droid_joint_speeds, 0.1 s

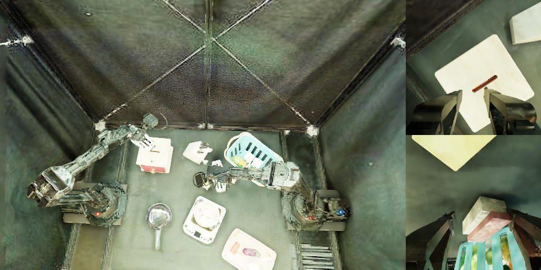R joints -15 32 2 -12 73 -19, 140 -102 20, 10 -35 -93, 98 18 4, 62. L joints 53 -16 31 0 58 -1, 256 274 183, 22 -16 -96, -61 -80 0, 29. Camera -210 6 1259, 43 1 -90, 3 -100 0

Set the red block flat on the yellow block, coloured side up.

[0.00, 0.00, 0.00, 0.01, 0.00, -0.01, 0.07, 0.00, 0.00, 0.00, 0.00, 0.00, 0.00, 0.52]
